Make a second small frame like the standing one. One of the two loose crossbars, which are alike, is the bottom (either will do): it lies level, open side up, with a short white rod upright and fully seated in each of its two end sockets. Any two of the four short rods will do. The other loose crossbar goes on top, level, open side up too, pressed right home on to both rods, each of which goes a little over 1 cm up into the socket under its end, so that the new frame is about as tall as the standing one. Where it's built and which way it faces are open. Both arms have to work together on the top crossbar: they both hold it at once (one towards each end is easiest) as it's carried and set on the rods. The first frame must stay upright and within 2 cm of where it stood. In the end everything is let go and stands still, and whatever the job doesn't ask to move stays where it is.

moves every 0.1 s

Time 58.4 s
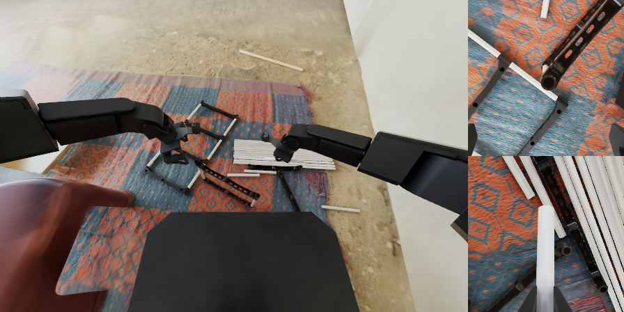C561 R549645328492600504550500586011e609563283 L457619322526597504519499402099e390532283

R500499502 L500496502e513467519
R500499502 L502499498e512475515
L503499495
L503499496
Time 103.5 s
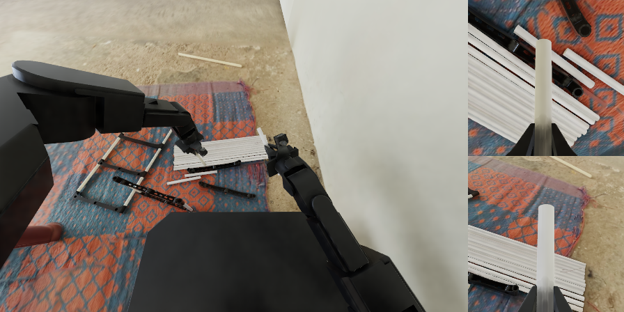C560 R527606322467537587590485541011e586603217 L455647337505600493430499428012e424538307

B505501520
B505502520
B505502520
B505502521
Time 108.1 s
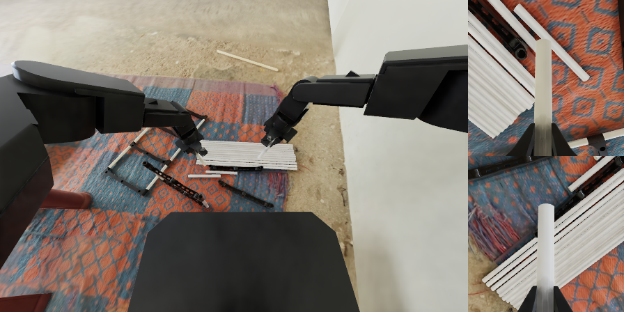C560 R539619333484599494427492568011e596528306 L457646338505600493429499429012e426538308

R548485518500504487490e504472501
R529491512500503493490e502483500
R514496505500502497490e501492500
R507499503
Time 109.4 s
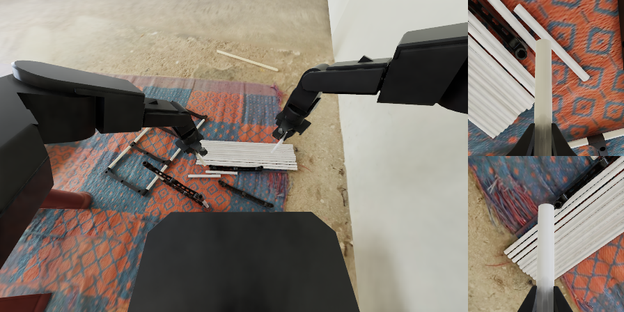C560 R548616336493600494429499570011e597521307 L457646338505600493429499429012e426538308

R502500502
hold
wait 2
R501515500
R500530500
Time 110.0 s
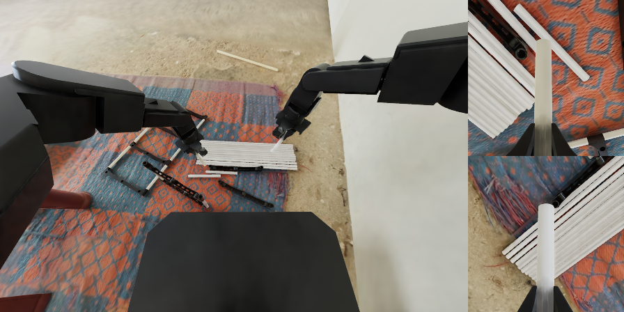C560 R549617338492600495430497571011e596522307 L457646338505600493429499429012e426538308

R501537498
R498543492497499499490
R496540495
R498536498
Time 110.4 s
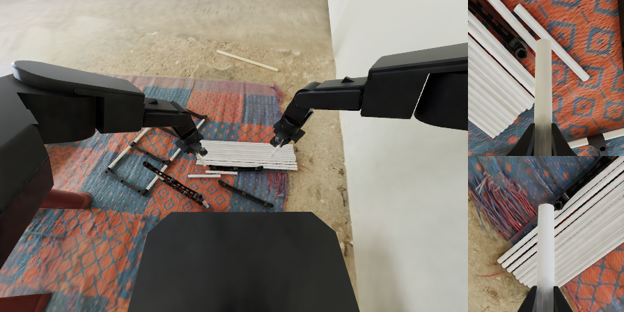C560 R549631338492599494430498571011e593529308 L457646338505600493429499429012e426538308

R499525497
R498521497
R496519499
R496521497
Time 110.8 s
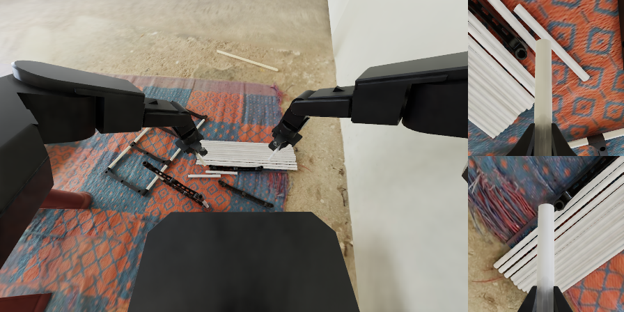C560 R550637338492600495430498572011e590533308 L457646338505600493429499429012e426538308

R497520494
R498517495
R497514497
R496513496
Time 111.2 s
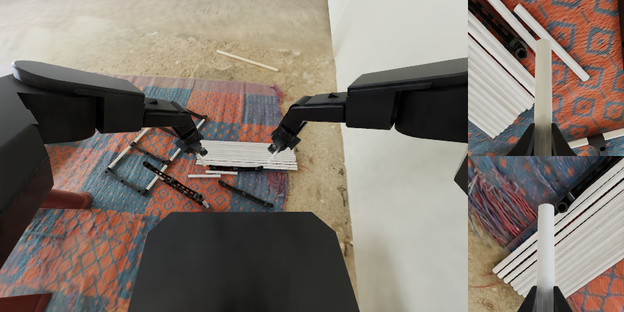C560 R550641338492600494431499572011e588536308 L457646338505600493429499429012e426538308

R495514496
R496514496
R496512496
R496509495
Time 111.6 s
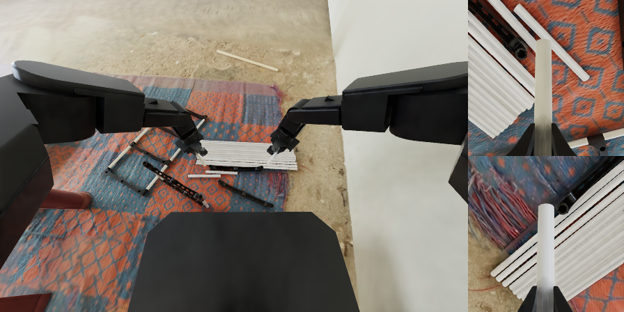C560 R550644338492600494431499572011e587538308 L457646338505600493429499429012e426538308

R496506496
R496506496
R496506496
R496506496
R495505495
R495505495
R495506495
R495506495
R495505495
R495505495
R495505495
R495506495
R492508498504494495490 L504503504505504504490
R489510502509490491490 L508506508510508509490
R483510501510488491490 L516507506511511510490
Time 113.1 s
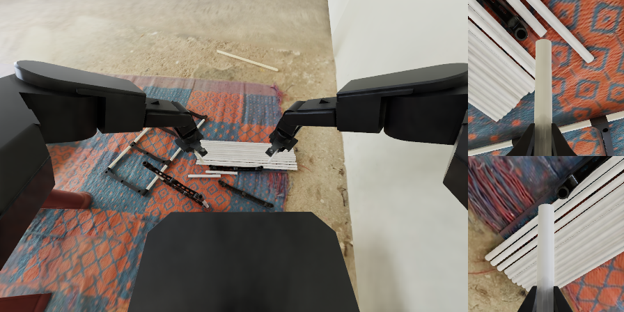C560 R550646342502600504426499568011e584539309 L456646342496600504427500432012e427538308

R482510499510488491490 L525509503510512508490
R483512498511488491490 L522513500510512508490e514519499
R484514498511488492490 L515515499510511509490e512522497
R485521497508490494490e487523496 L517522496508508505490
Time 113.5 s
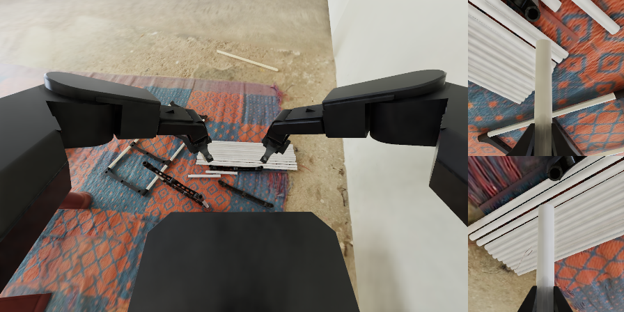C560 R547649344514596523417499556011e579543309 L460650346484596522417500444012e433543308

R487524496506492495490e487526495 L518523499507508504490
R488524494504495498490 L514522500505506504490
R493518500503497499490 L502520499502503503490
R498513502 L496517499e505517495
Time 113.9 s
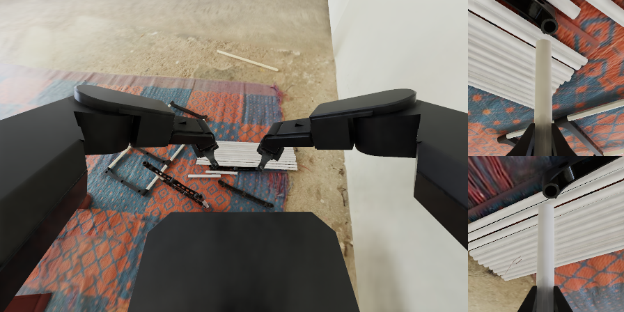C560 R543657343515595529414499550011e575550308 L465656347484594530413500451012e438549308

R499511502 L494515500e502515495
R499512498 L500514497
R498513496 L501512498
R497512497e497513495 L504510500
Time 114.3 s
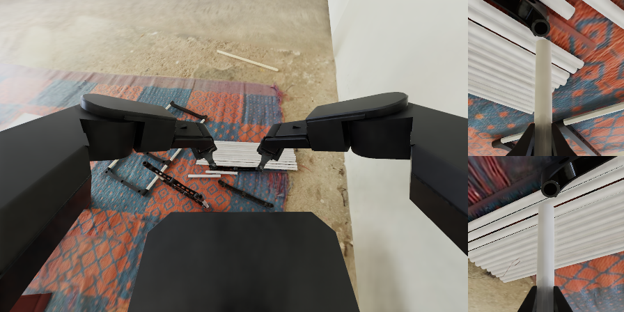C560 R544659344516594530413499550011e573552307 L464660347483594529414500450012e438552307

R497511498e497513495 L503511499
R495511496 L501511497
R495506498 L501509497
R495502501 L501506498
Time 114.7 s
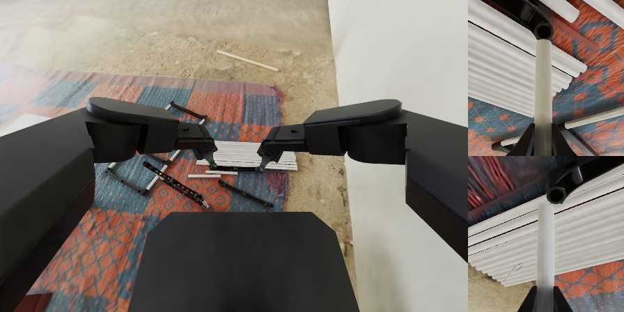C560 R545662343517594529414500550011e572555306 L464662347483594529414500449012e440554306

R495501500 L502504498
R495501500 L502504498
R495501500 L502504498
R495501500 L502504498
R495501500 L502504498
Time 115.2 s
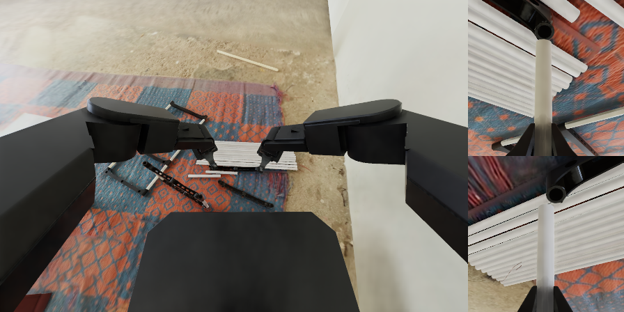C560 R545662344517594529413500550011e572555306 L464662347483594529414500449012e440554306

R495502499 L502504498
R497502499 L501504497
R499502499 L500503497
L499502499
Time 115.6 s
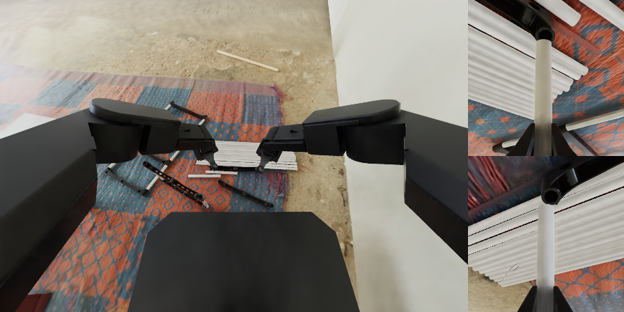C560 R544662344516594529413499550011e572555306 L465662346483594529414500450012e441554306

hold
R500502499
R499502499
R499501499
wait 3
R498503500 L500503499
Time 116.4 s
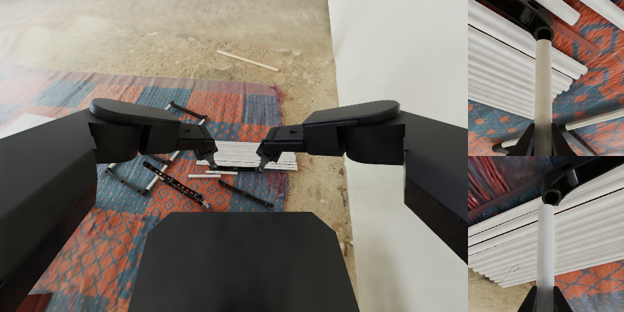C560 R544662343516594529413499550011e572555306 L464662347483594529414500450012e441554306

R497505500 L501505499
R496508499 L501506498
R498506499 L501504499
R501503499
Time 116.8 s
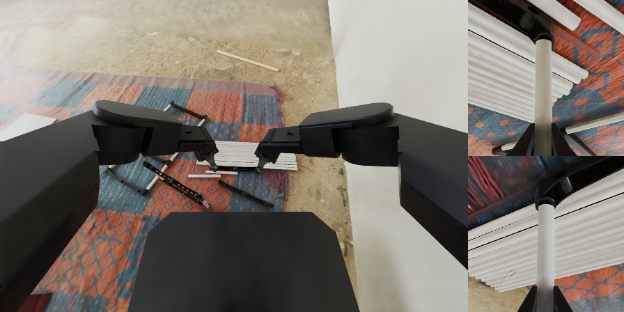C560 R542664343516594529413499550011e570557306 L465664346483594529414500450012e442555306

R503501501
R503501501
R503501501
R502501500
R502501500
hold
R502501500
R502501500
hold
R502504500 L500503500
R502506500 L500506500
R502508499 L499508499
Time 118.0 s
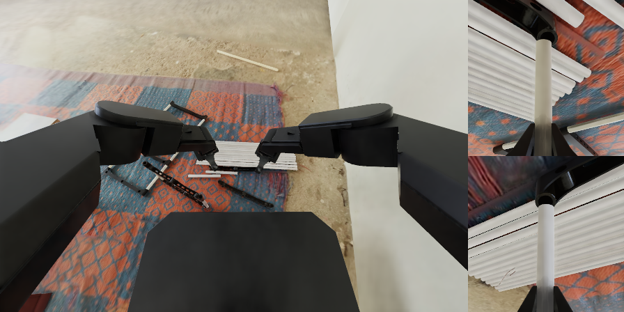C560 R543665344516594529414499550011e570557306 L465664347483594530414500450012e442556306

R499510497 L499510497
R499510498 L499510497
R500507498 L499507498
R501504499 L499504498e498506497
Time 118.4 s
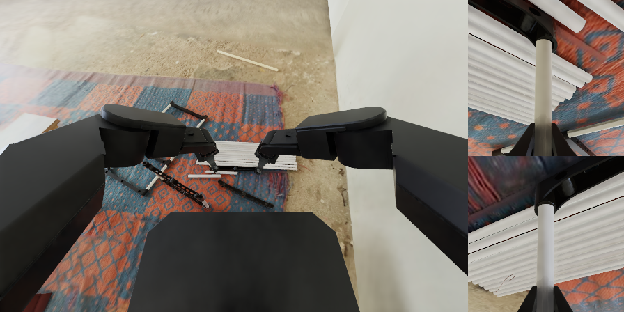C560 R542667344516594529414499550011e568559305 L465667347483594530413500450012e444557305

R500502498 L499503498e497506497
R500502498 L500504495
R499502497 L499504495
R499502497 L499504495
R499502497 L498504495
R499502497 L498504495
R499502497 L499504495
R499502498 L498504495
R499502498 L498504495
R499502499 L498504495
R498501499 L498504495
R499501498 L499497495
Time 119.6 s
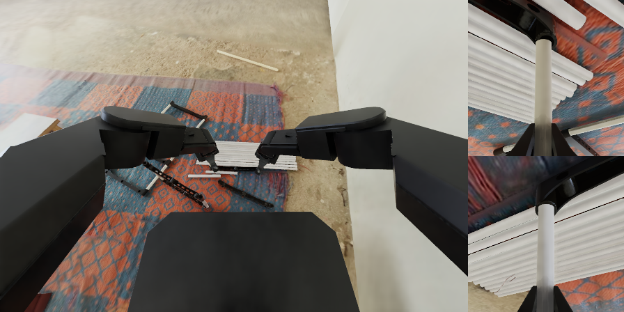C560 R543667344516594529414499550011e568559305 L465666347482594530413499450012e443558305

R499501499 L500490494
L500491496
L499493502
L499494506
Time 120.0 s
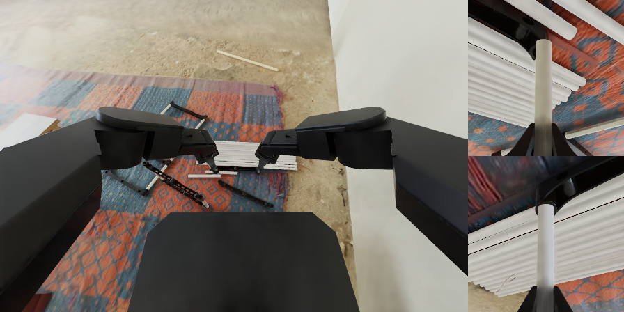C560 R543667344516594529414499550011e568559305 L465666344482594528413499450012e441558305

L499494506
L499494506
L499494506
L499494506
L499494506
L499494506
L499495505
L499498502
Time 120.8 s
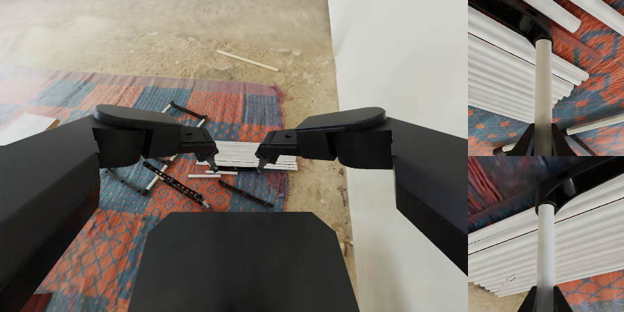C560 R543668344516594529414499550011e568559305 L465665346483594529413500450012e441557305

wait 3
L499503501
L499506502
L498507502
L497508501
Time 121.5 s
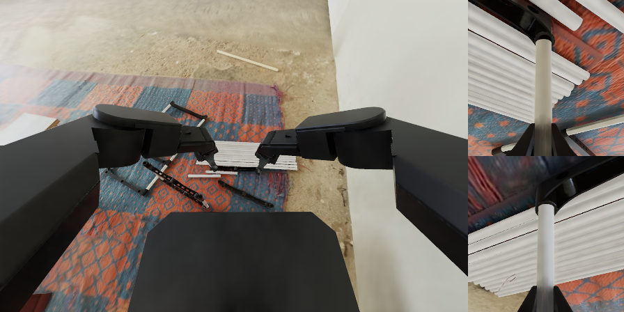C560 R543668344516594529414499550011e568559305 L464665347484594529414501449012e441557305

L500508500
L502509498
L503509496
L504510494
